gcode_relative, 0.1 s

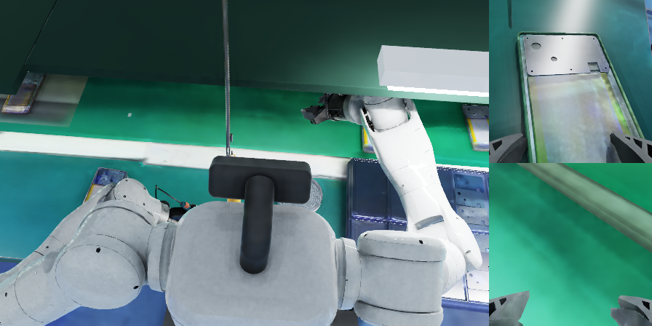R 569 -116 128, 55 54 -64, 71 -71 0, 57. L 210 99 17, 1 -76 -65, -96 -19 20, 53. Camera -246 -12 1044, 56 5 -83, 10 -100 0

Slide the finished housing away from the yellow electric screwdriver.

T1 G91 G1 X0.0 Y0.0 Z0.0 A0.0 B0.0 C0.0 S57.2
T2 G91 G1 X-4.7 Y-0.2 Z0.2 A0.1 B0.0 C1.5 S51.9
